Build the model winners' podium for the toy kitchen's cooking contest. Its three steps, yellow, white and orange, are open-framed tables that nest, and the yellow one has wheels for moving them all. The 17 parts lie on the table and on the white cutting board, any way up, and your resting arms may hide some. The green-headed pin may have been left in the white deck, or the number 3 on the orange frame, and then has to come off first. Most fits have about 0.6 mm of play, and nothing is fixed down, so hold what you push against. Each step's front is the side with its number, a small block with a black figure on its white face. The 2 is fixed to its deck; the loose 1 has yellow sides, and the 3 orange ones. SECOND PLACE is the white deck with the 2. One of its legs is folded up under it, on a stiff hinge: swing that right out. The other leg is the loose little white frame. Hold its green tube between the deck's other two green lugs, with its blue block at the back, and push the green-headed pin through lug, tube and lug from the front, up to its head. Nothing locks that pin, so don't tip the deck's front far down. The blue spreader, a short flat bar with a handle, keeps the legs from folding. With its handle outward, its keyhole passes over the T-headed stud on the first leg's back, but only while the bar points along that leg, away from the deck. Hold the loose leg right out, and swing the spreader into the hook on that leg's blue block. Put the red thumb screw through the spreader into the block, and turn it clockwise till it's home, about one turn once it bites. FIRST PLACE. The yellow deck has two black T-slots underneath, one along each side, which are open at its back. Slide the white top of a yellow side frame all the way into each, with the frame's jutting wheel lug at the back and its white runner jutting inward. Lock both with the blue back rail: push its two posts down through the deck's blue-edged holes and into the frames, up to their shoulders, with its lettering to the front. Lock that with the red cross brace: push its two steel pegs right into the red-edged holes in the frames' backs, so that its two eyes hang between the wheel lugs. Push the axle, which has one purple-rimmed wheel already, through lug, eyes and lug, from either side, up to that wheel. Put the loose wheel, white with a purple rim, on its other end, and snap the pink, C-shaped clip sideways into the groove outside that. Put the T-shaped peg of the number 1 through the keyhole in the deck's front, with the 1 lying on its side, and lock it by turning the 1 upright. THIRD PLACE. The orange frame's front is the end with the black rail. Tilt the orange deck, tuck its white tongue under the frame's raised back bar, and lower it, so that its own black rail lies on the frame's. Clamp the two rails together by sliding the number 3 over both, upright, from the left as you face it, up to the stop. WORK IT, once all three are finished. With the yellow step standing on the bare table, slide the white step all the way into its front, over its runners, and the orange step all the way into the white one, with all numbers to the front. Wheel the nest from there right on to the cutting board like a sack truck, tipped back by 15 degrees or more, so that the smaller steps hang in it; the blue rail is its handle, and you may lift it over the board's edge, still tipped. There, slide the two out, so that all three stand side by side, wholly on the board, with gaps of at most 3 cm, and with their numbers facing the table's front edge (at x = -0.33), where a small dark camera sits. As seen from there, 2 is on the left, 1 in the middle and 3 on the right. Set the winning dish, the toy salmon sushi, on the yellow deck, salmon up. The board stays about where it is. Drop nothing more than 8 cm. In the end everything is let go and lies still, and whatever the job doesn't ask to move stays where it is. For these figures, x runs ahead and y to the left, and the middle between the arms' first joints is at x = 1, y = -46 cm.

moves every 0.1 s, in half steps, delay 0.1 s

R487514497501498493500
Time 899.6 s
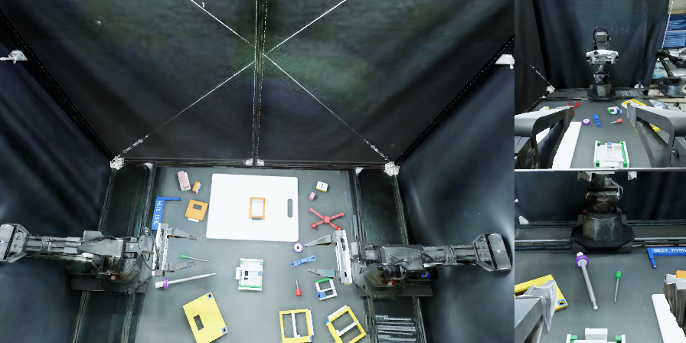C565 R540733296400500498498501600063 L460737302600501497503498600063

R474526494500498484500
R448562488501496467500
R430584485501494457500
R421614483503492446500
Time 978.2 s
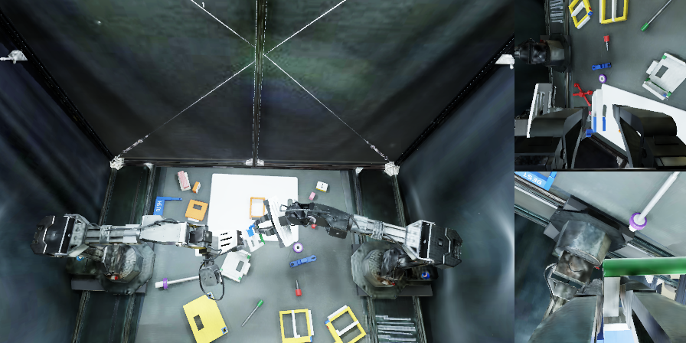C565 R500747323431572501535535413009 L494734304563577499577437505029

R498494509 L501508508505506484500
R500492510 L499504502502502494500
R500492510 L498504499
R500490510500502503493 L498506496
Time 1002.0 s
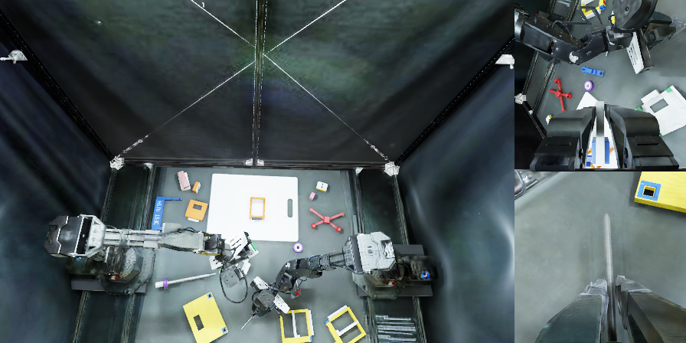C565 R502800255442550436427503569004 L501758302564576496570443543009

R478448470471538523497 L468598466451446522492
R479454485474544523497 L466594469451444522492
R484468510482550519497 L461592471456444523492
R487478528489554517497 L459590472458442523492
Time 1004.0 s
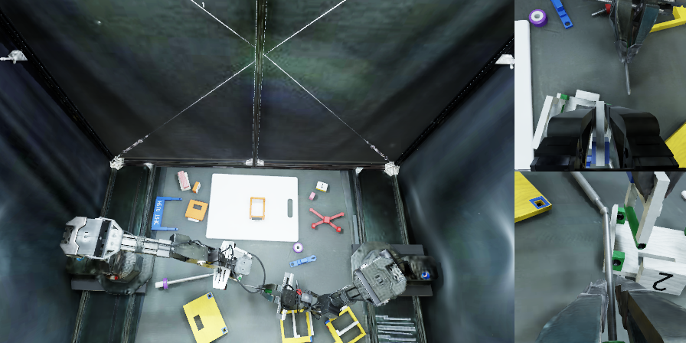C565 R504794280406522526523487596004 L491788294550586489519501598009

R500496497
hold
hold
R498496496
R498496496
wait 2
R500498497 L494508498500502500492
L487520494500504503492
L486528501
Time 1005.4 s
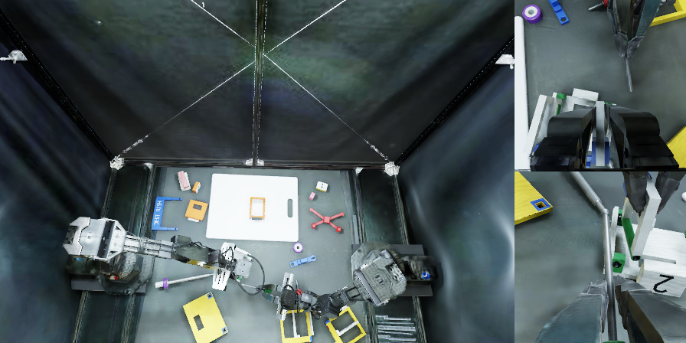C565 R504793280406522526523487596004 L491792293549586489521500598009

L480512512
L480508509500504503492
L482504509500506500492
L481502505499510502492
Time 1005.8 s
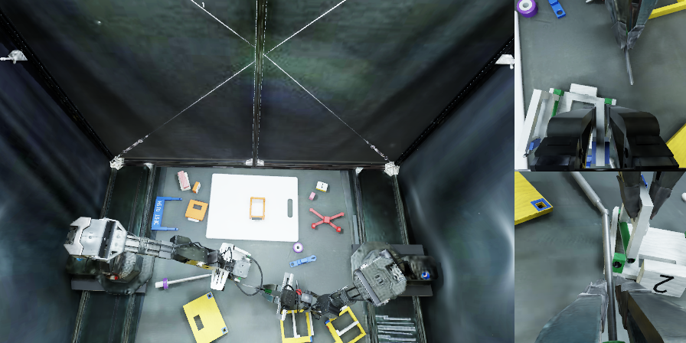C565 R504793280406522526523487596004 L489794293548587488523500597009

L484500500500514500492
L493498499498514499492
L498496499498516499492
L496498499497514500493
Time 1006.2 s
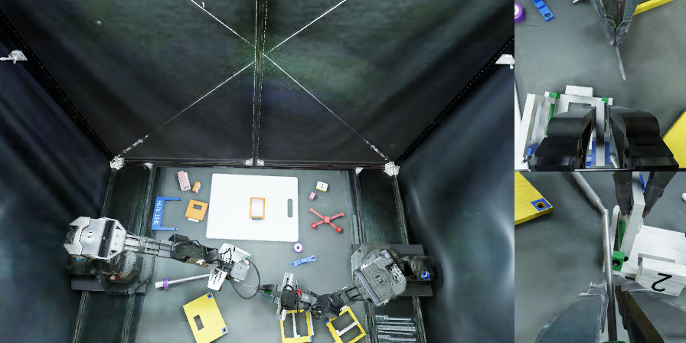C565 R504793280406522525523487596005 L488794292547587484532500595009

L497496497497514500493
L491500495499512502493
L483502489499510502492
L486502489
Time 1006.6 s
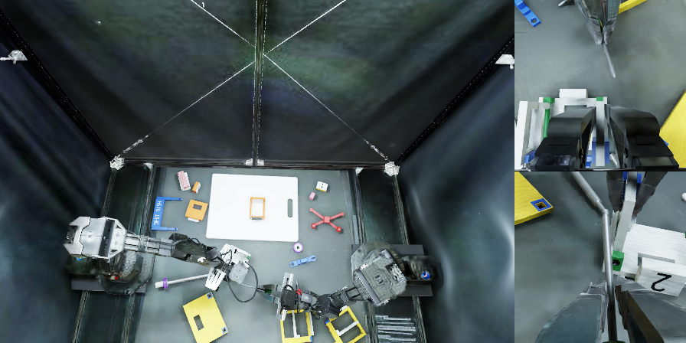C565 R504793280406522525523487596005 L487794290545587479542500591009

L488500490
L486502489
L486502491
L488500496
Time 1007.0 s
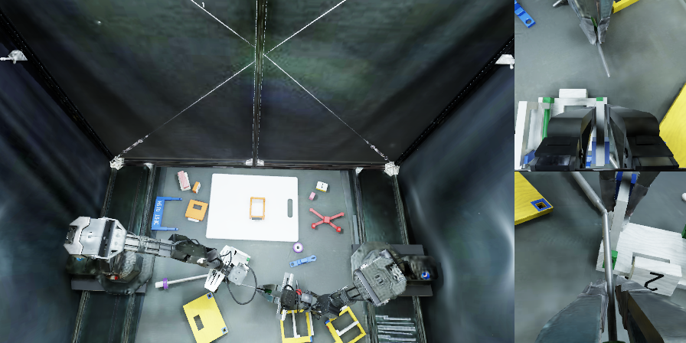C565 R504793280406522525523487596005 L487794289545587478544500590009

L488500498
L496496502
L501496506
L502496504
L502496504
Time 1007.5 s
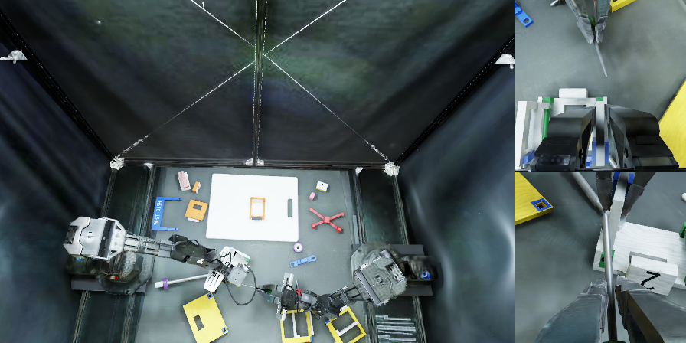C565 R504793280406522525523487596005 L486795288544587478544501590009

L499496504
L501496506
L501498506
L499498504
L499498504
L499498504
L502496504
L502498504
L499498504
L499498504
L499498504
L493500499
L485502493
L485500493
L486500489
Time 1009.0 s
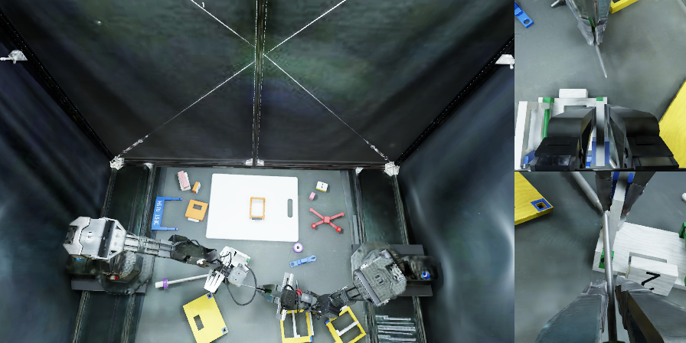C565 R504793280406522525523487596005 L486794288544587478544501590009

L488498493
L490500497
L496498502
L501496506498498499492
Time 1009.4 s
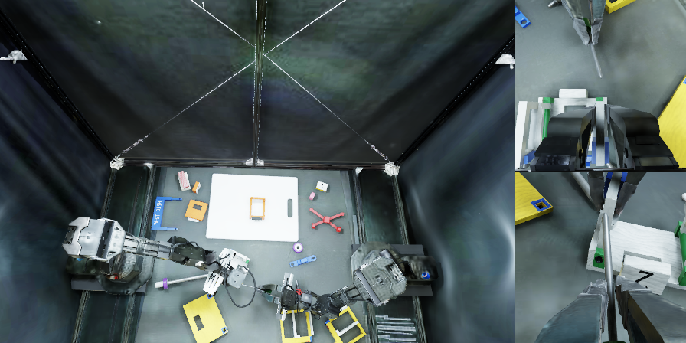C565 R504793280406522525523487596005 L486794287545587478544501590009

L501496506
L501496506
L501496506
L499498504
L501496506
L501496506
L501496506
L501496506
L499496504
L501496506
L499496504
L499498504
L501496506
L493500505499498494492
L487502503498498490492
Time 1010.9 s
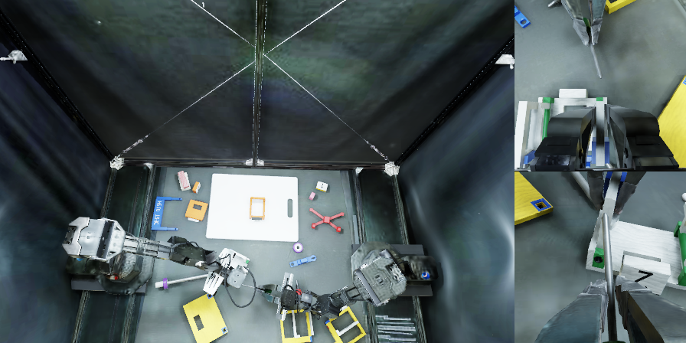C565 R504793280406522525523487596005 L486794287545586477544501590009

L485502503498498493492
L488502506
L493500505
L502496504
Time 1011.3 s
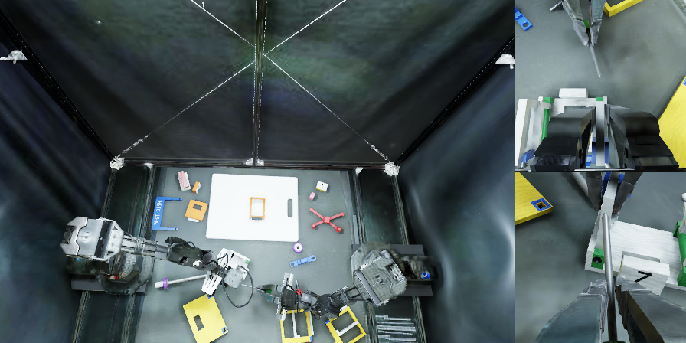C565 R504793280406522525523487596005 L485795286548585477543500590009

L500496503
L500496503
L499498504
L499498504
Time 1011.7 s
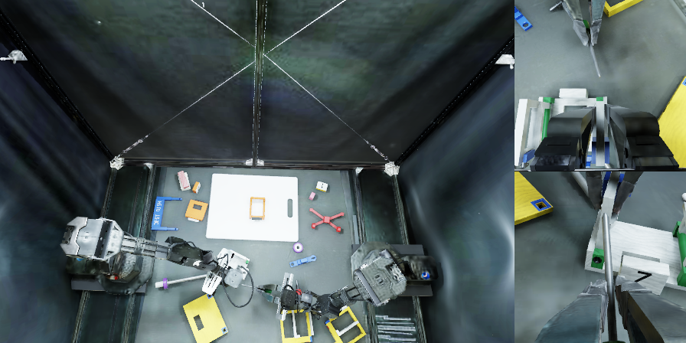C565 R504793280406522525523487596005 L485795286548585477543500590009

L499498504
L499498504
L499498504
L499498504
L499498504
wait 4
R500492503497504495497
R498484506493508489497
R497492500484516482497
R493506492478522477497
R492536481473522473497
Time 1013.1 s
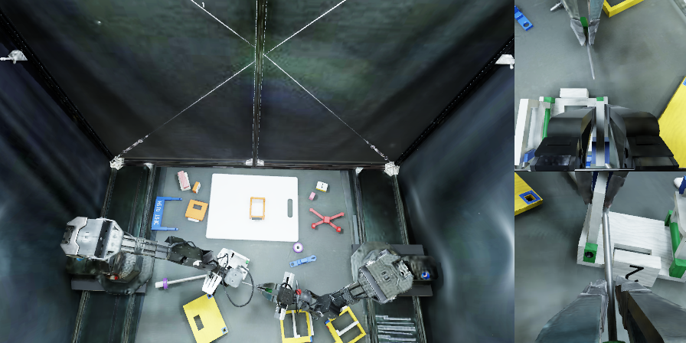C565 R504793281410531531529489595005 L485794287548585477543500590009

R490554474472524475497
R490556477477518481497
R494550479484512487497
R496530486492506494497
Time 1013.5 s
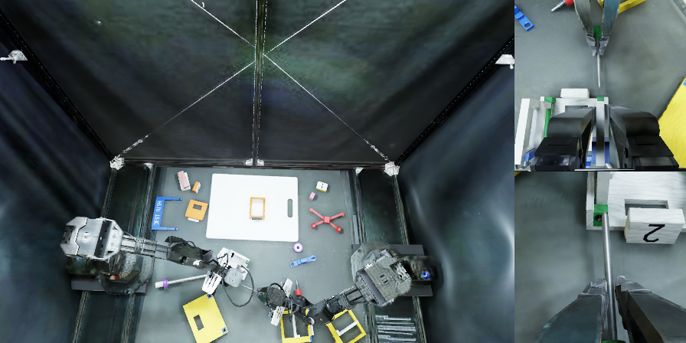C565 R503801278419547536540498592004 L486794287548585477543500590009

R495512491
R494504495
R494500501497502500497
R493500502
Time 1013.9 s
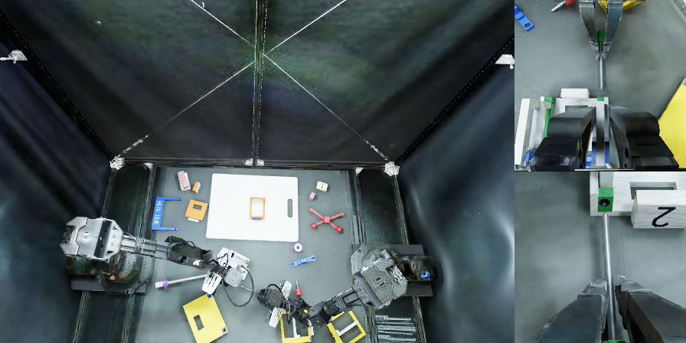C565 R503804277421550536541499591004 L486794287548585477543500590009

R495500503
R494498501
R496500502
R494500501
R494500501
R496500502
R496498502
R496500502
R496500499
R496498502
R496500502
R494500501
R496500502
R493502502
R492506504500502500497
R490506502
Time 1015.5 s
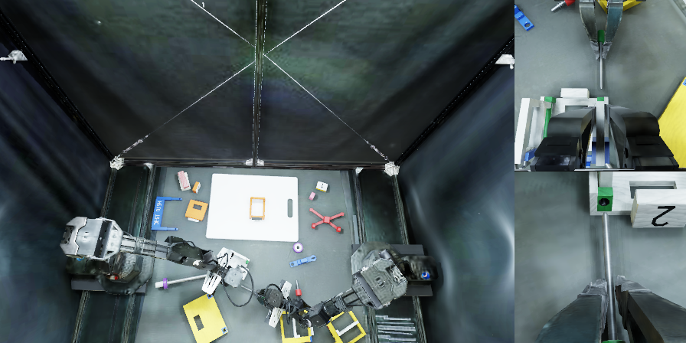C565 R502804277421550536542500591005 L485794287548585477543500590009

R490504502
R491502505
R489502504
R488500506
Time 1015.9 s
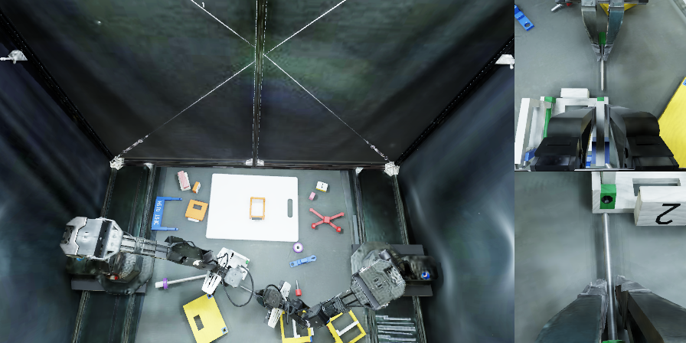C565 R502805277422550537542500591005 L485794287548585477543500590009

R488498508
R491498508
R492500507
R495498506
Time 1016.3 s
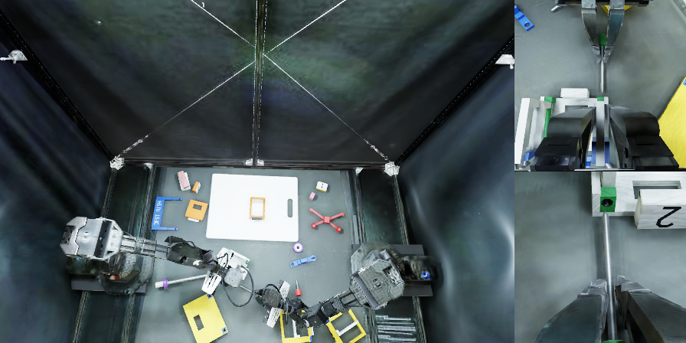C565 R501805277422550537543500591005 L485794287548585477543500590009

R496498502
R497498503
R496498502
R496498502
hold
R496498505
R496498505
R496498502
R496498502
R496498502
R496498502
R496498502
R496498502
R497498503
R499500502
R503504500
R509506502503500500497
R515510504504500498497
R503506505
R492498504500500500497
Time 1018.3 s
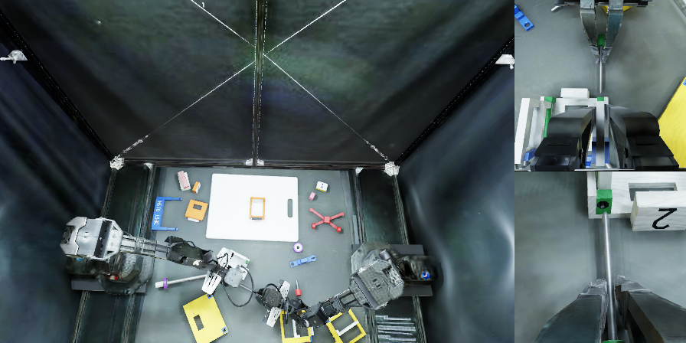C565 R501805278422549538543499590005 L485794287548585477543500590009

R489498501
R490500502
R495502503
R497502503
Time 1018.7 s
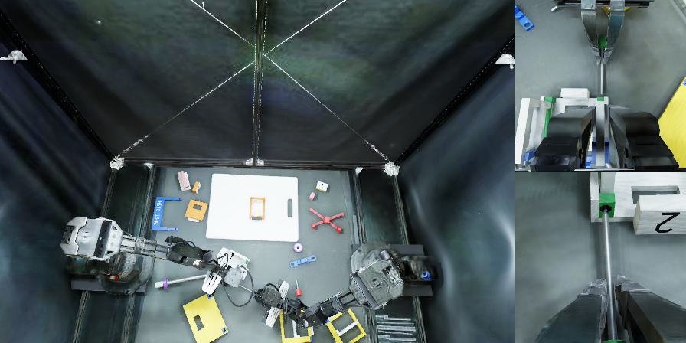C565 R500805278422549538543500590005 L485794287548585477543500590009

R500502500
R503500497
R504502498
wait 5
R496502502 L494504501
R492504507 L489510501500502503492
R487502507 L490510500
R484502507 L493508499
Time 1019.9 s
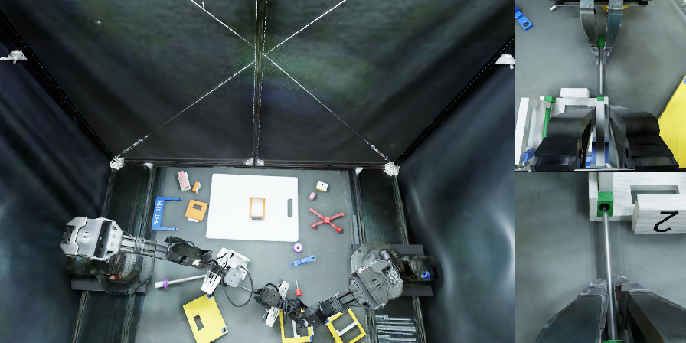C565 R500805278422549538543500590005 L485795287548585477544500590009

R486500511 L494506501
R487502510 L494506501
R496508512501500498497 L494506501
R505514517503500497497 L494506501
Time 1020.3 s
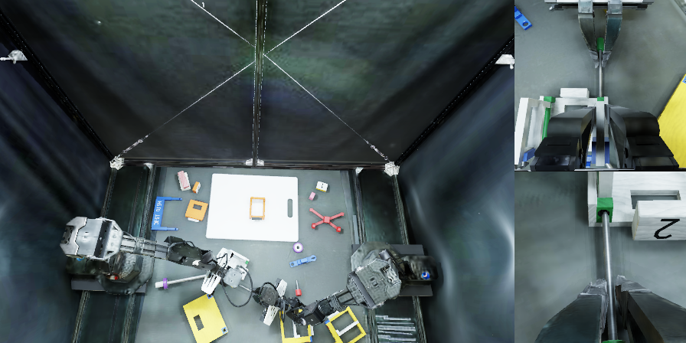C565 R499805279422549538543499590005 L485795287548585477544500590009

R497506513 L494506501
R486498511500502500497 L494504501
R483498512 L494506501
R484500513 L493506502
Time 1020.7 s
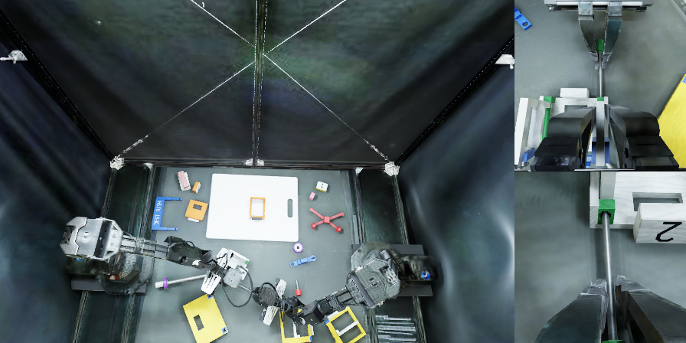C565 R498805279421549537542499591005 L485795287548585477544500590009

R488500511 L494508501
R492502509 L493510499
R494502511 L494510501
R494502511 L493512502
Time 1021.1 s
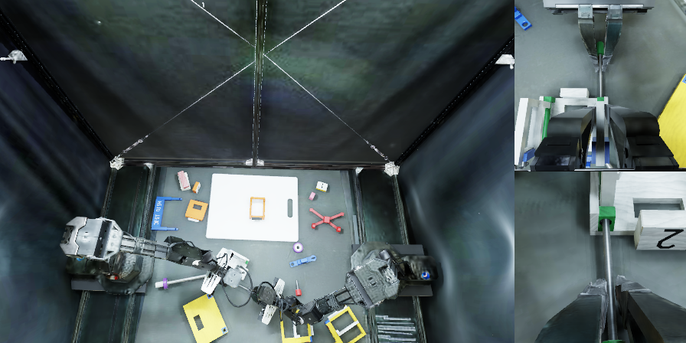C565 R497805279421549537542499591005 L485795287548585477544500590009

R494502511 L494512501
R494500508 L494514501
R491500511 L493516502
R490500512 L493516502
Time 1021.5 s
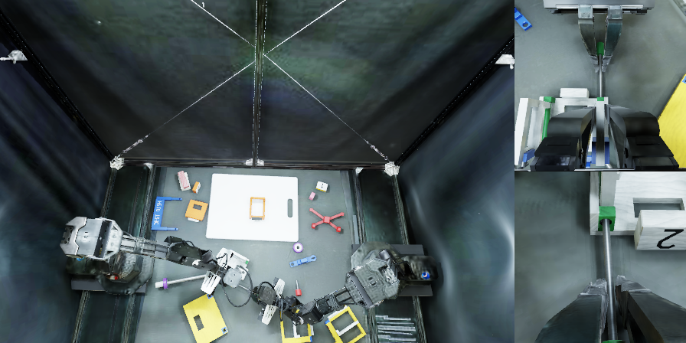C565 R497805279421549537542499591005 L485795287548584477544500590009

R486500511 L494516501
R481500513 L493516499
R479500516 L500504500500498500492
R479498516 L510488500
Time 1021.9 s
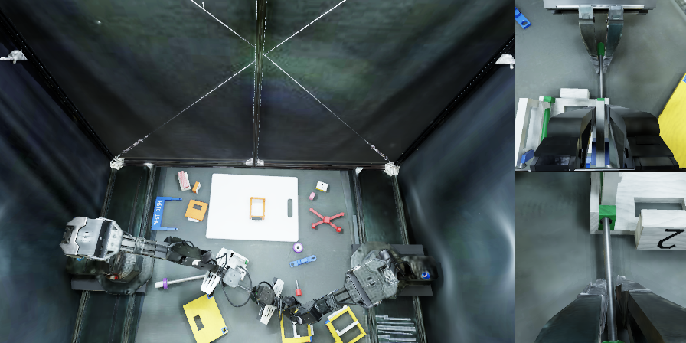C565 R496806279421550537542499591005 L484795287548584476544500590009

R481496518 L510486500
R482494516 L512486502
R486494517 L514486499
R487496516 L514488499
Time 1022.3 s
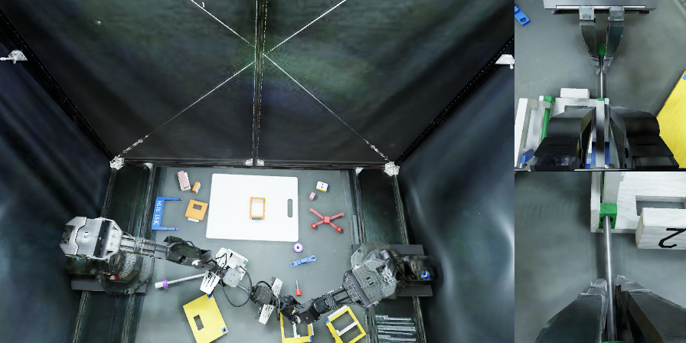C565 R495806280422550537542499591004 L484795287547585477544500590009

R488492511 L514490499
R492494509 L514494499
R492494509 L513494500
R492492509 L513494500
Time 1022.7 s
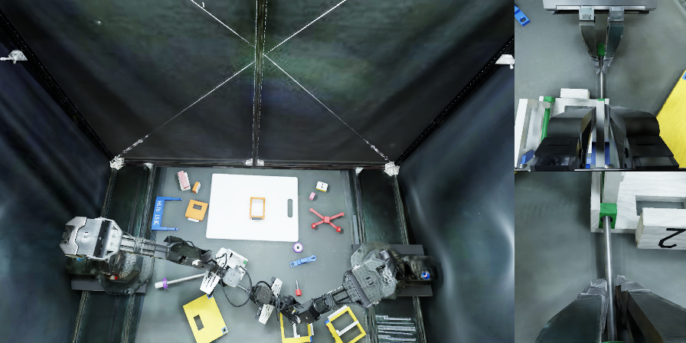C565 R495806280422550537542499591004 L484795287547585477544500590009

R492492509 L513494500
R492494509 L513496500
R491494511 L513494500
R491492511 L513494500
R492494509 L513494500
R492494509 L513494500
R492494509 L513494500
R492494509 L513494500
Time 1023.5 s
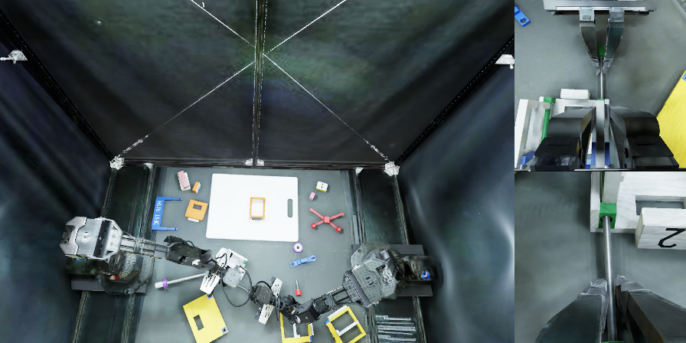C565 R495806280422550537542499591004 L484795287547585477544500590009

R492494507 L513494500
R494494508 L513494500
R494496508 L513494500
R492492509 L510496500
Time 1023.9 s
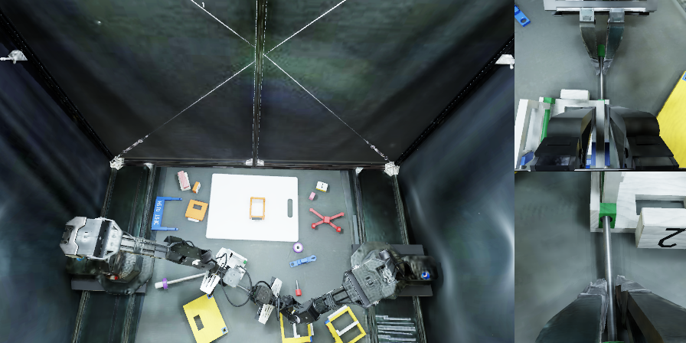C565 R494806280422550537542499591004 L484795287547585477544500590009

R494496508 L513496500
R494494508 L512496502
R495494509 L513496500
R495494509 L513494500
R495494509 L512496502
R495494509 L512496502
R494494508 L511496499
R505498507 L511494499
R516502505500500500497 L510496500
R526502500 L513496500
R535500495 L511494499
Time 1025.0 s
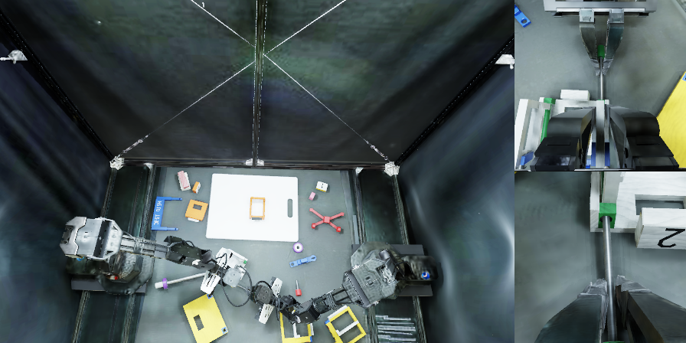C565 R495806280422550537542499591005 L484795287547585477544500590009

R541500487 L507496498
R543500478 L507496498
R540502479 L505496497
R533500478 L505498497
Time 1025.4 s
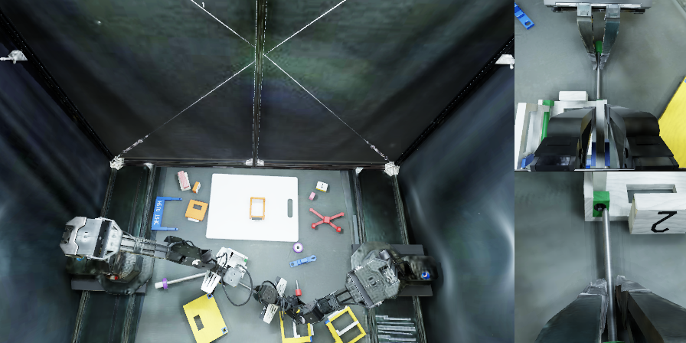C565 R499806280422549539544498590005 L485795287548585477543499590009

R526500480 L505498497
R521500484 L505498497
R511496483 L505498497
R504494483497498500497 L505498497
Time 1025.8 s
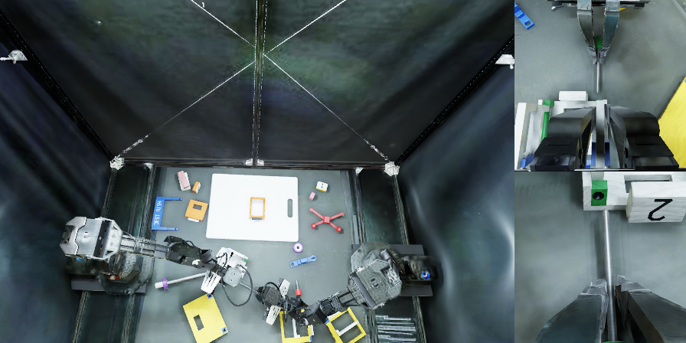C565 R501806279422549539544498590005 L485795287548584477543499590009

R502494478 L505498497
R505494478
R506494479
R507496482
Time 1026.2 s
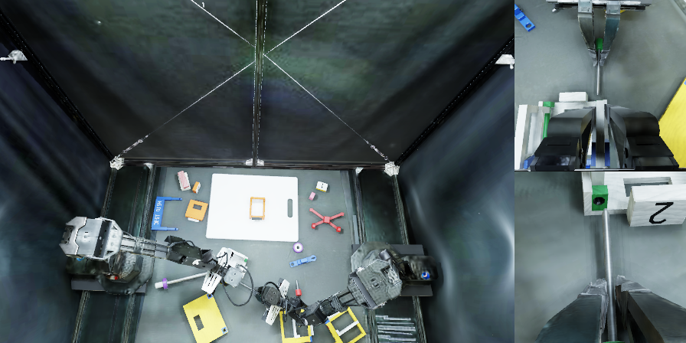C565 R501806279422549539545499589005 L485794287549584477543499590009

R506496479
R506496479
R506496479
R506496479
R506496479
R505496484
R505500491
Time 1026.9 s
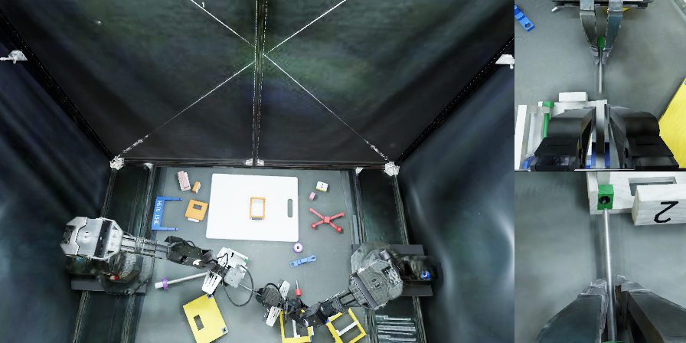C565 R501805278422549539544499590005 L486794287549584477543500590009

R505500494
R504500495
R504500495
R505500494
R504500495
R504500495
R505502497
R505502497
R505500494
R505500494
R504500495
R504500495 L493500497
R504502495 L485500493
R505500494 L483500492501498498492
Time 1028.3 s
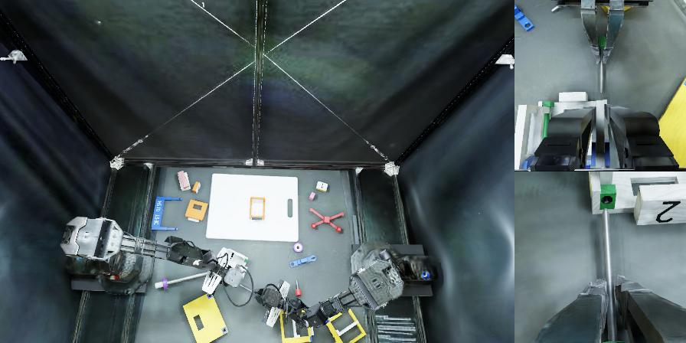C565 R501805278422549538544499590005 L486794287549584477543500590009

R504500495 L487496494
R505502497 L493496497
R505502497 L494496501
R504502495 L499494504500498497492
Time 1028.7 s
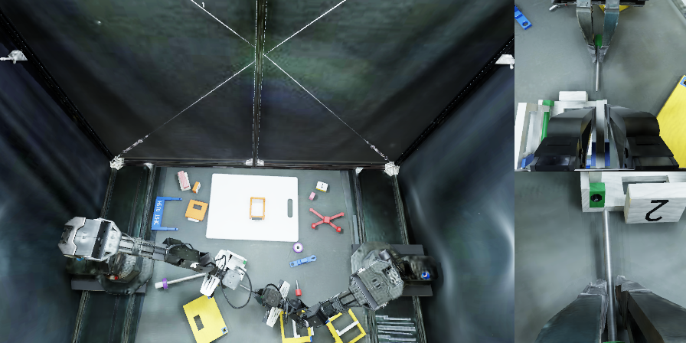C565 R501805278422549538544499590005 L484795285549584478542500591009

R504502495 L505492507
R504500495 L505492507
R504500495 L503494505
R504500495 L503494505
R504502495 L503494505
R504502495 L502494504
R504500495 L503494505
R504502498 L502494507
R504500495 L503494505
R504500495 L503494505
R504502495 L503494505
R504500498 L503494505
R504500498 L503494505
R504502495 L503494505
R503500497 L503492505
R504500498 L502490501
R504502498 L500486497
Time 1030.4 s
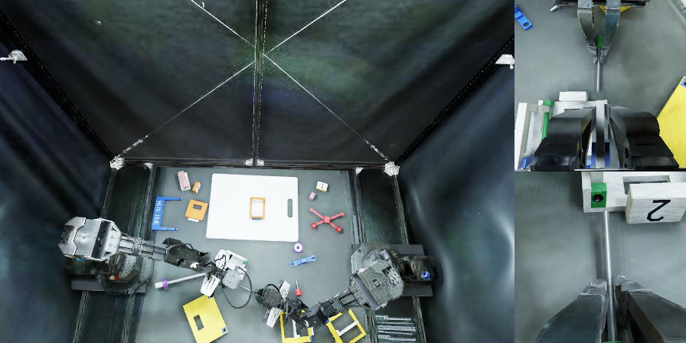C565 R501805277422549538543500590005 L484795285550584478542500591009

R503500497 L497484497500498500492
R504500495 L495488496500498503492
R504500495 L498490496
R504500498 L500490497
